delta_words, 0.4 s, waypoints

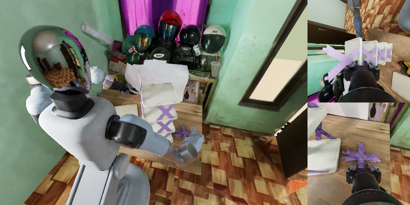R 323 1108 755, -4 81 59, 100 0 6, 31. L -126 589 781, 79 59 16, -58 81 -12, 28. Camera 1134, 0 66 75, 100 0 0

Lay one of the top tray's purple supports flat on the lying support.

R right 0 tipaway 0 open 24 L right 10 down 6 ccw 1 open 1
